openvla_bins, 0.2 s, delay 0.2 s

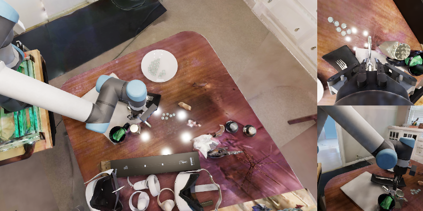R -106 44 898, -9 36 93, -64 69 -33, 25. Camera 948, 0 -27 -96

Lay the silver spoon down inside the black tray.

128 130 133 128 128 128 76
